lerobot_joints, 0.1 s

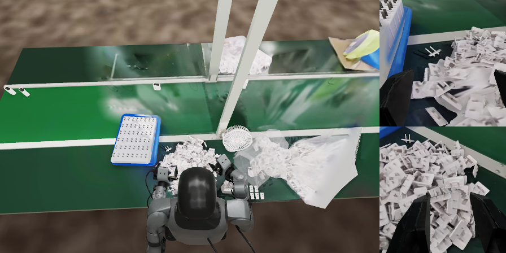R joints -1 -16 -1 -47 -4 59 49, 249 -85 127, 61 61 -51, 70 -72 -2, 39. L joints 30 9 -2 -46 -5 26 -5, 228 143 104, 93 -13 -34, -13 -99 3, 80. Camera -82 37 1132, 46 0 -89, 2 -100 1
{"right_j1.pos": -0.8, "right_j2.pos": -15.6, "right_j3.pos": -0.6, "right_j4.pos": -47.1, "right_j5.pos": -4.3, "right_j6.pos": 59.2, "right_j7.pos": 48.5, "right_grip.pos": 48, "left_j1.pos": 30.0, "left_j2.pos": 8.8, "left_j3.pos": -1.8, "left_j4.pos": -46.3, "left_j5.pos": -4.8, "left_j6.pos": 25.9, "left_j7.pos": -5.1, "left_grip.pos": 100}

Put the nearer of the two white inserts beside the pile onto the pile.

{"right_j1.pos": -1.0, "right_j2.pos": -15.9, "right_j3.pos": -1.3, "right_j4.pos": -48.1, "right_j5.pos": -3.9, "right_j6.pos": 60.2, "right_j7.pos": 49.2, "right_grip.pos": 49, "left_j1.pos": 30.0, "left_j2.pos": 8.8, "left_j3.pos": -1.8, "left_j4.pos": -46.3, "left_j5.pos": -4.8, "left_j6.pos": 25.9, "left_j7.pos": -5.1, "left_grip.pos": 100}
